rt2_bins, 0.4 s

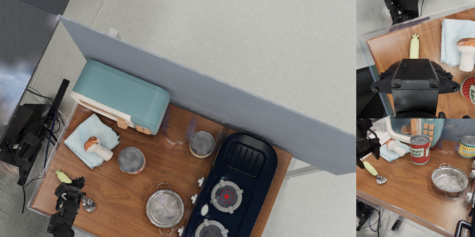R 267 163 58, 18 28 -94, 95 -28 10, 42. Camera 356 -100 1444, 14 7 -99, 42 -91 0

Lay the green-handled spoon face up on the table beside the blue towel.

0 128 128 128 128 128 128 44
